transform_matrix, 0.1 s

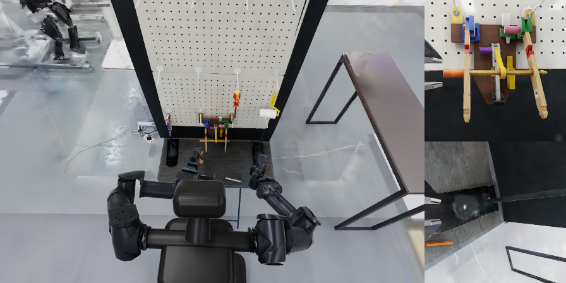R 527 -316 103, 75 -25 -61, -32 -95 0, 19. L 538 49 258, 98 -20 0, 1 2 -100, 23. Camera -149 -43 1369, 55 1 -83, 3 -100 1
right matrix: 0.581 -0.319 0.748 0.527 -0.199 -0.948 -0.250 -0.316 0.789 -0.004 -0.615 0.103; gripper: 0.019
left matrix: -0.204 0.007 0.979 0.538 -0.979 0.021 -0.204 0.049 -0.022 -1.000 0.003 0.258; gripper: 0.023

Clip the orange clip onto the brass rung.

right matrix: 0.584 -0.347 0.734 0.522 -0.216 -0.938 -0.271 -0.335 0.782 0.000 -0.623 0.086; gripper: 0.020
left matrix: -0.205 0.008 0.979 0.538 -0.979 0.021 -0.205 0.049 -0.022 -1.000 0.004 0.258; gripper: 0.022
